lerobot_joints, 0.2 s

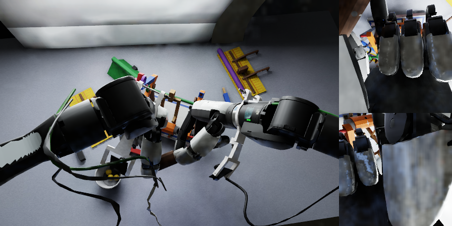R joints -13 -61 47 -17 -36 23, 321 10 168, -42 84 -36, -73 -7 68, 20, tips 23 96 79, 27 53 85, 23 74 8, 40 72 -2, 58 70 -13. L joints 3 -74 53 18 74 8, 304 75 158, -62 -36 -69, 74 2 -67, 38, tips 34 -105 70, 36 -45 78, 15 -76 6, 30 -74 -6, 46 -72 -18. Camera 166 40 744, 40 -2 -92, -6 -100 0
{"right_j1.pos": -12.9, "right_j2.pos": -61.2, "right_j3.pos": 47.1, "right_j4.pos": -17.0, "right_j5.pos": -36.4, "right_j6.pos": 22.6, "right_grip.pos": 21, "right_thumb_x.pos": 22.9, "right_thumb_y.pos": 96.1, "right_thumb_z.pos": 79.4, "right_index_x.pos": 26.9, "right_index_y.pos": 52.7, "right_index_z.pos": 85.4, "right_middle_x.pos": 23.1, "right_middle_y.pos": 74.4, "right_middle_z.pos": 8.0, "right_ring_x.pos": 40.5, "right_ring_y.pos": 72.0, "right_ring_z.pos": -2.4, "right_little_x.pos": 57.7, "right_little_y.pos": 69.6, "right_little_z.pos": -13.0, "left_j1.pos": 2.5, "left_j2.pos": -73.6, "left_j3.pos": 53.2, "left_j4.pos": 17.8, "left_j5.pos": 74.0, "left_j6.pos": 7.5, "left_grip.pos": 39, "left_thumb_x.pos": 34.2, "left_thumb_y.pos": -104.5, "left_thumb_z.pos": 70.4, "left_index_x.pos": 36.2, "left_index_y.pos": -45.4, "left_index_z.pos": 77.8, "left_middle_x.pos": 15.0, "left_middle_y.pos": -75.9, "left_middle_z.pos": 5.8, "left_ring_x.pos": 30.1, "left_ring_y.pos": -74.2, "left_ring_z.pos": -5.6, "left_little_x.pos": 45.5, "left_little_y.pos": -72.4, "left_little_z.pos": -17.9}

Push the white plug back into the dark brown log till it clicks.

{"right_j1.pos": -12.9, "right_j2.pos": -61.2, "right_j3.pos": 47.1, "right_j4.pos": -17.0, "right_j5.pos": -36.4, "right_j6.pos": 22.6, "right_grip.pos": 0, "right_thumb_x.pos": 23.0, "right_thumb_y.pos": 96.3, "right_thumb_z.pos": 79.4, "right_index_x.pos": 26.9, "right_index_y.pos": 52.7, "right_index_z.pos": 85.4, "right_middle_x.pos": 23.1, "right_middle_y.pos": 74.4, "right_middle_z.pos": 8.0, "right_ring_x.pos": 40.5, "right_ring_y.pos": 72.0, "right_ring_z.pos": -2.4, "right_little_x.pos": 57.7, "right_little_y.pos": 69.6, "right_little_z.pos": -13.0, "left_j1.pos": 0.2, "left_j2.pos": -72.3, "left_j3.pos": 55.6, "left_j4.pos": 15.8, "left_j5.pos": 74.6, "left_j6.pos": 11.2, "left_grip.pos": 46, "left_thumb_x.pos": 34.2, "left_thumb_y.pos": -103.8, "left_thumb_z.pos": 70.3, "left_index_x.pos": 36.2, "left_index_y.pos": -45.6, "left_index_z.pos": 77.7, "left_middle_x.pos": 14.9, "left_middle_y.pos": -75.9, "left_middle_z.pos": 5.7, "left_ring_x.pos": 30.1, "left_ring_y.pos": -74.2, "left_ring_z.pos": -5.6, "left_little_x.pos": 45.5, "left_little_y.pos": -72.4, "left_little_z.pos": -17.9}
